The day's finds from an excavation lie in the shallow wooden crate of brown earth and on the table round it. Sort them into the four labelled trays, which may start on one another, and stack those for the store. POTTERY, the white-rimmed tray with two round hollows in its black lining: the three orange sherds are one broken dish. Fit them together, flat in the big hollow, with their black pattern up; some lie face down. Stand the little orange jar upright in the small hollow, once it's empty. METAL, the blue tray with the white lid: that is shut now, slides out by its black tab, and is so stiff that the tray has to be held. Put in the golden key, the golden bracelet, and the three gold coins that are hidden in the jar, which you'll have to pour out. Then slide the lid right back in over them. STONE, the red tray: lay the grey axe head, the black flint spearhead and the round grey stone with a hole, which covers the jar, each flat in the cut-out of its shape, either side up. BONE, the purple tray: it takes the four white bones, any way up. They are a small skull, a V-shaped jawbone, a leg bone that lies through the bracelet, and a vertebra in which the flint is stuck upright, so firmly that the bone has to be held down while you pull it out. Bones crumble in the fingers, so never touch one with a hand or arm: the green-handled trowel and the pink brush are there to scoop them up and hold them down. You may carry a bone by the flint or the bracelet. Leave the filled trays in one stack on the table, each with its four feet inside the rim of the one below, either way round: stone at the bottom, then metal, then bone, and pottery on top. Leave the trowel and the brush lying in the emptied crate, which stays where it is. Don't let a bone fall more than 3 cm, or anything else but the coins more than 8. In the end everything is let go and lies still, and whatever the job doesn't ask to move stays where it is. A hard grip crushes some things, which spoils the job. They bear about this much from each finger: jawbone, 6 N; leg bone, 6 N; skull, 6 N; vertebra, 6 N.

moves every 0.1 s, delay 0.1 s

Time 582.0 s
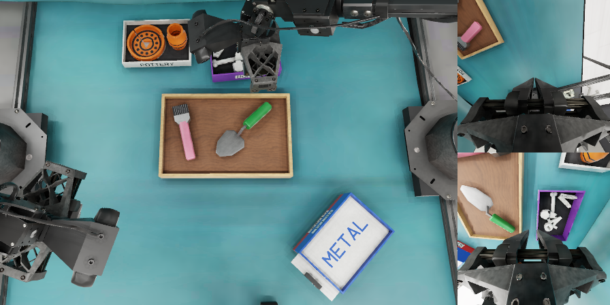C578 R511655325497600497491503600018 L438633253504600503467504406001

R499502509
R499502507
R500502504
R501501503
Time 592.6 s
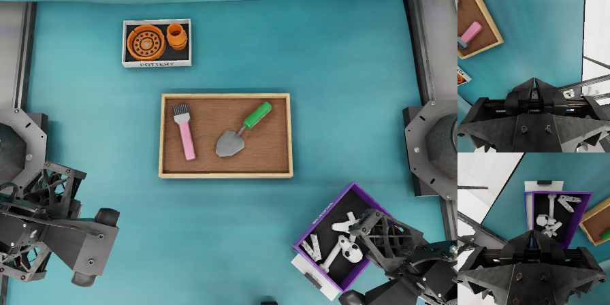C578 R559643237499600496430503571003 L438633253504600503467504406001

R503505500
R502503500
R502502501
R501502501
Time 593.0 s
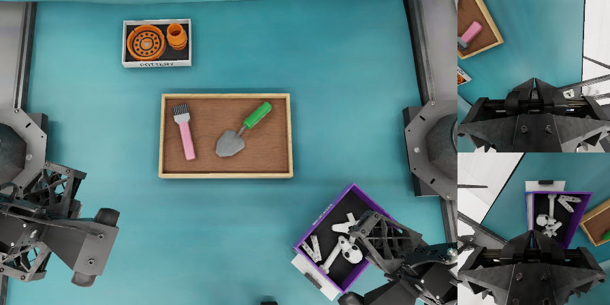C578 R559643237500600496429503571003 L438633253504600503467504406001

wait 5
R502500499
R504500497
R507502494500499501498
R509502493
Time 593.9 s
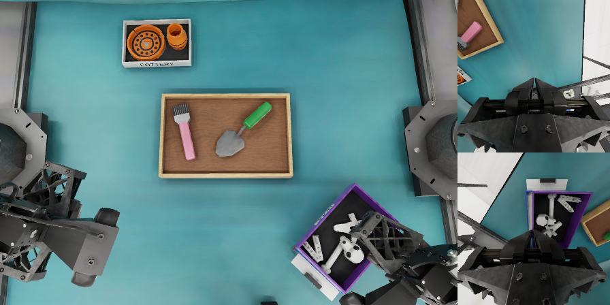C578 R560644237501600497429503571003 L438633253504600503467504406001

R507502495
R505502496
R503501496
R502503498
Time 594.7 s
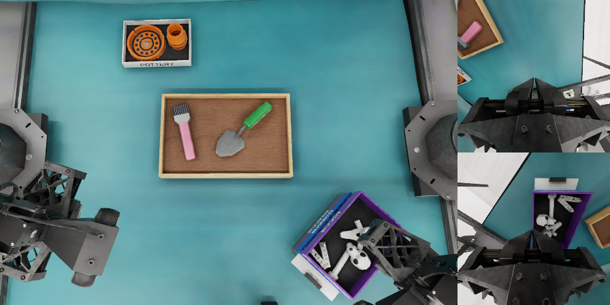C578 R563647234500600496429503570003 L438633253504600503467504406001

R499504501
R500502501
hold
hold
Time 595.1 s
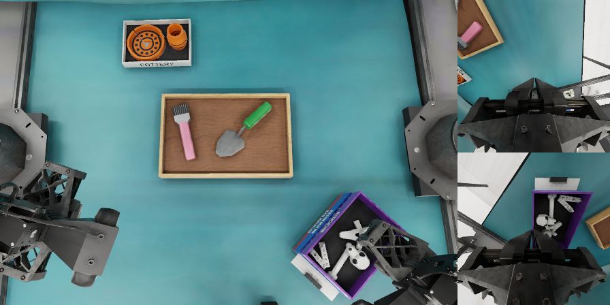C578 R564648234500600497429503570003 L438633253504600503467504406001

hold
R498497502
R497494503
R497494502
R496496500
R495498499
R495500500
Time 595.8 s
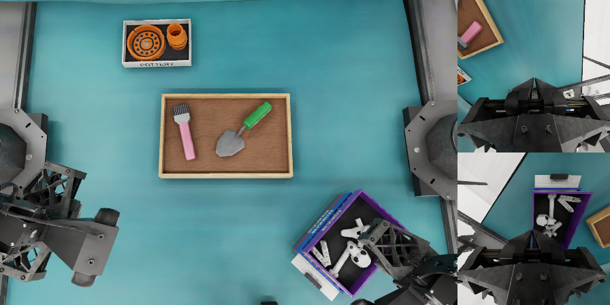C578 R564648234501600498429502570003 L438633253504600503467504406001

R495500499
R496500500
R497500501
R497499501
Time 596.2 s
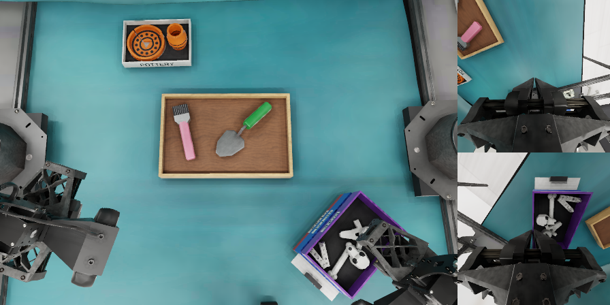C578 R564648234500600497429502570003 L438633253504600503467504406001

R497499501
R497499501
R498499500
hold
hold
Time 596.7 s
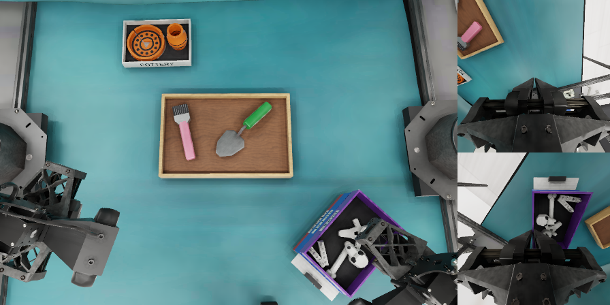C578 R563648234500600497429502570003 L438633253504600503467504406001

hold
R500496499500499500498
R501493499
R500494498
R499495497
R499498497
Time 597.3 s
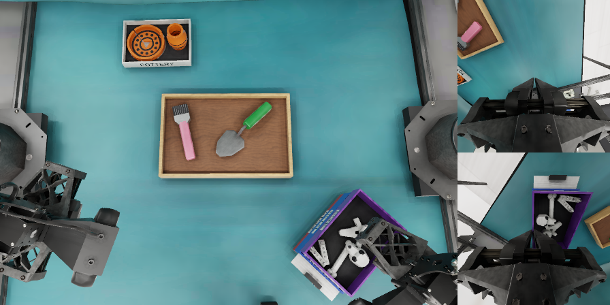C578 R563648235501600498428502570003 L438633253504600503467504406001

R499501498
R499500497
hold
R502500499
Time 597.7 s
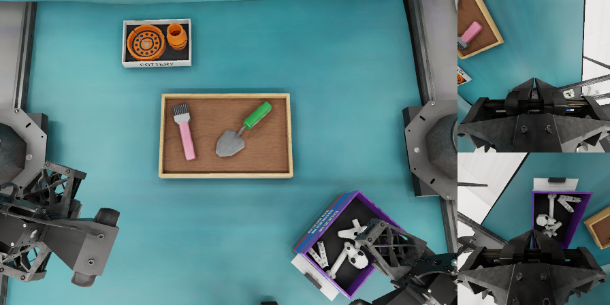C578 R563648234500600497428502570003 L438633253504600503467504406001

hold
R502500499
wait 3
R501502500
R501503499
R501505499
R501506500
R501505501
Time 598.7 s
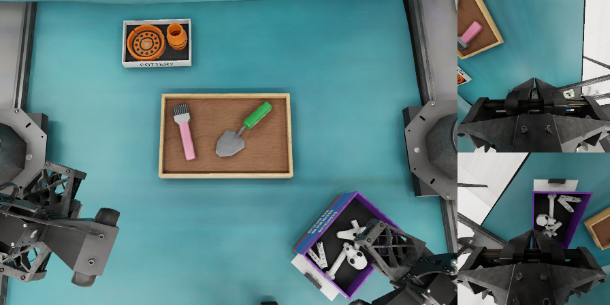C578 R563648234500600496428502570003 L438633253504600503467504406001

R501503501
R502503501
R502503501
R502502501
R502502501
R501502500
R501502501
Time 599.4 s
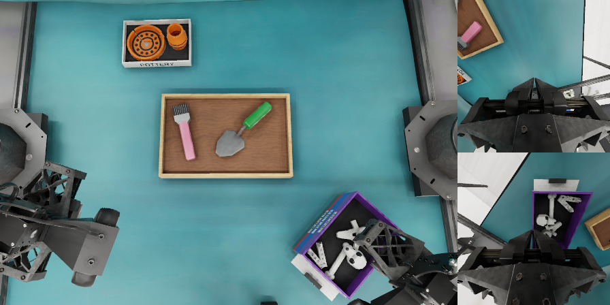C578 R563649234500600497428502570003 L438633253504600503467504406001

hold
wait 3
R500500500500500500514
R500500500500499500510
R500500500500500500507
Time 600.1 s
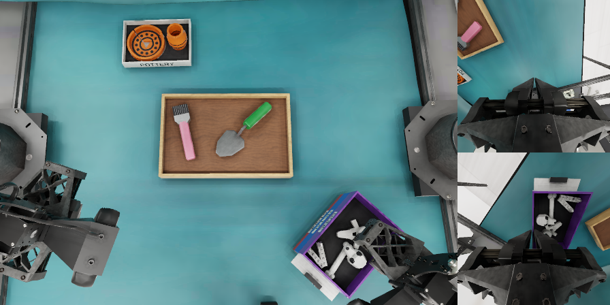C578 R563650234500600497428502569009 L438633253504600503467504406001

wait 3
R500499500
R500498500
R500485500
R499474500
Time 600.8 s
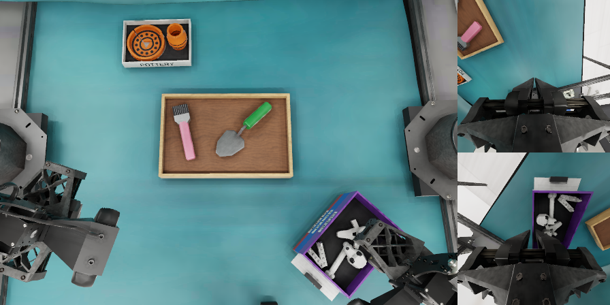C578 R563649234501600498428502569013 L438633253504600503467504406001

R497468498
R496469496498500502500
R496478496498500502500
R496486496498500502500
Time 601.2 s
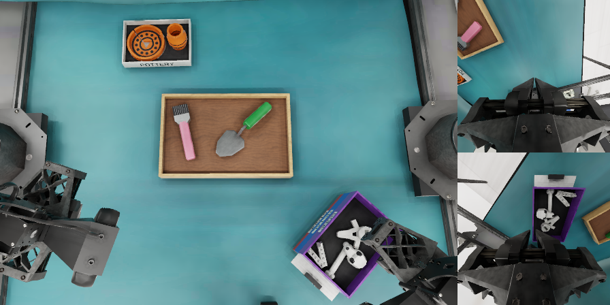C578 R564643235502600499428502569013 L438633253504600503467504406001

R496491497498500502500
R496491496497500502500
R496492497498500502500
R495492497498500502500
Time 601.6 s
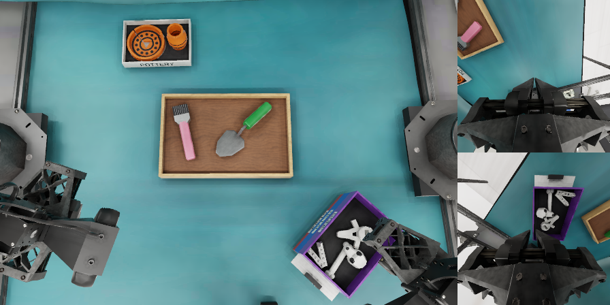C578 R564641235502600499428502569013 L438633253504600503467504406001

R497494498
R498496499
R499497499
hold
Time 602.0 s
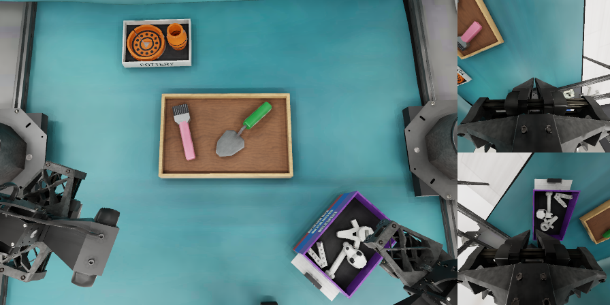C578 R563640234501600497428503569013 L438633253504600503467504406001

hold
hold
hold
L501501506499498500513
L503503511499497500513
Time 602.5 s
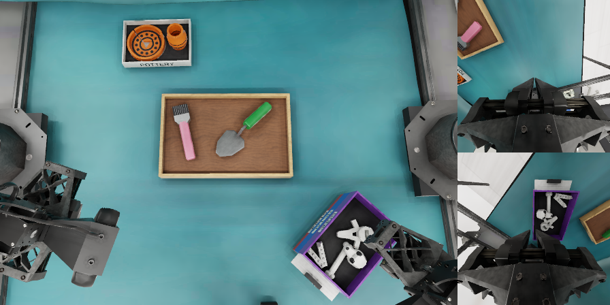C578 R563639234501600497428503569013 L438633253504600503467504406004

L507506524499494499508
L509509535498492498500
L508507530498493497500
L507509531498492498500
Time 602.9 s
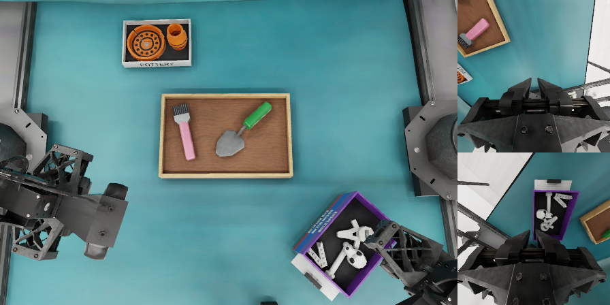C578 R563639234501600497428503569013 L441635261505600501473503404014

L508510533498493498500
L509511540498491498500
L507507529499492498500
L506509528499493498500
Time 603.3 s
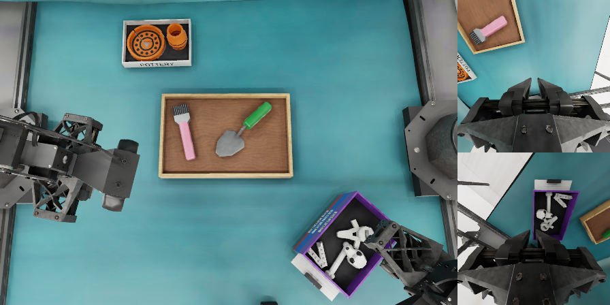C578 R563639234501600497428503569013 L444638272508600500481501402014

L507510531499494498500
L509512540499492498500
L505510529499494499500
L505511528499495498500
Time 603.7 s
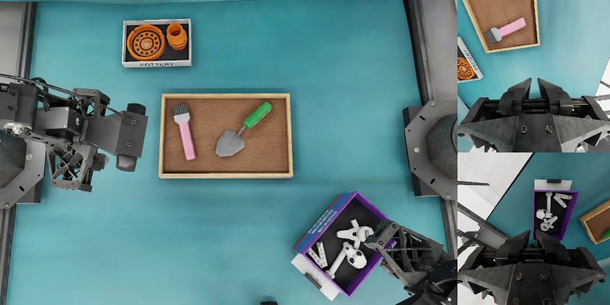C578 R563639234501600497428503569013 L446640283511599500488501401014

L507512532499495498500
L508513540499493497500
L506509529499494498500
L507509528499495498500
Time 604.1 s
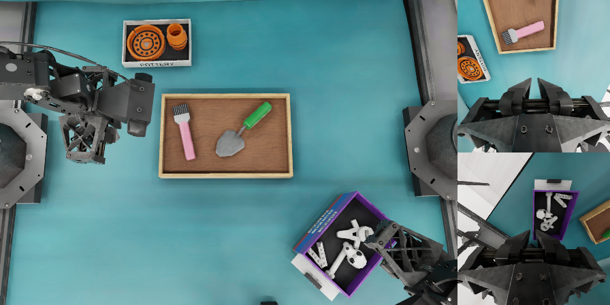C578 R563639234501600497428503569013 L449644294514599499494500400014

L508510531500496498500
L511510541500494496500
L509506530500495497500
L510505530500496496500
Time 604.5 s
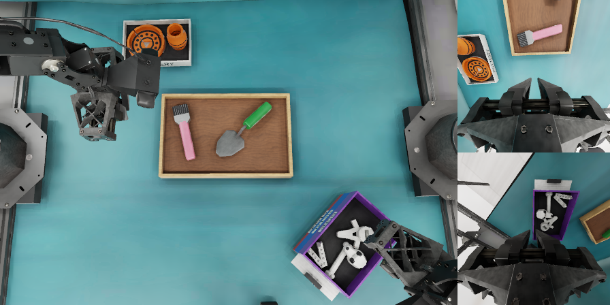C578 R563639234501600497428503569013 L451647304516599500498500400014

L512506533501498496500
L513509541501496496500
L509505530501496497500
L510505529501498496500
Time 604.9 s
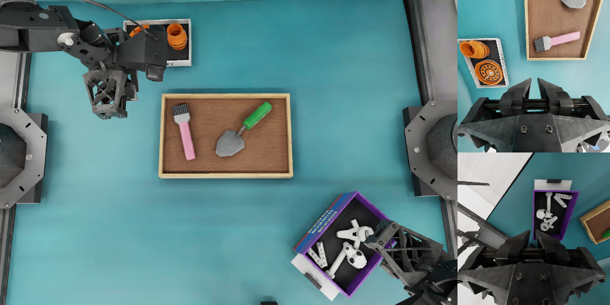C578 R563639234501600497428503569013 L454650314520598501501500400014

L511507533501499496500
L511507539502498495500
L508505530502498496500
L508503526502498496500
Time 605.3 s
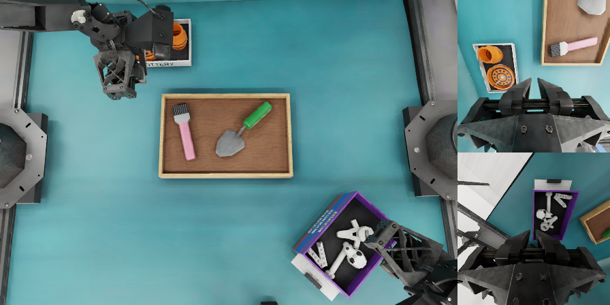C578 R563639234501600497428503569013 L456653324523597502501502400014

L508503521501499497500
L507502521
L506502519
L505500517501499498500
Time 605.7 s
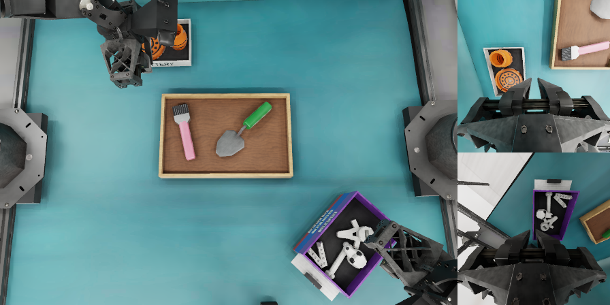C578 R563639234501600497428503569013 L459655331525597503501502400014

L504500514
L503498511501499497500
L503499510
L503500511
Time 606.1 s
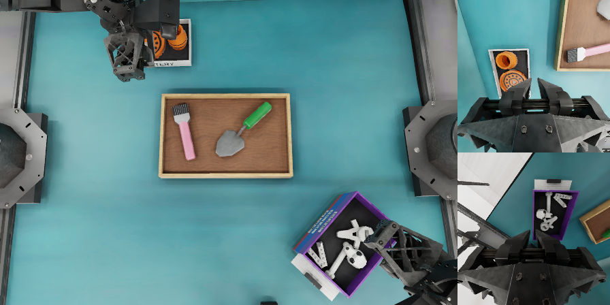C578 R563639234501600497428503569013 L459655334526597503501503400014

L503500512
L504499511
L502499508
L502497507
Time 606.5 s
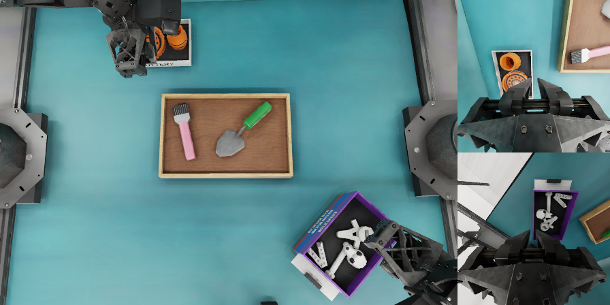C578 R563639234501600497428503569013 L460656336526596503501503400014

L502497505
L502497505
L501497505
L501498504
L501498503
L500498503
